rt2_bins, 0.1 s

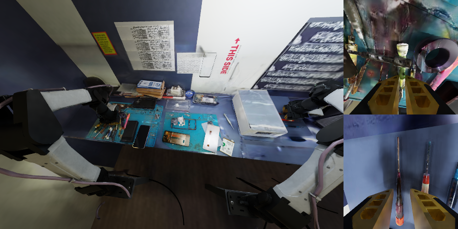R 454 -633 20, 23 -23 -95, -97 3 -24, 27. L 318 419 16, -5 -3 -100, 30 -95 1, 6. Camera 76 5 554, 52 10 -85, 10 -99 -5

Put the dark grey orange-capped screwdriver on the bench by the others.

0 127 128 136 128 128 128 179 128 127 132 128 126 127 255
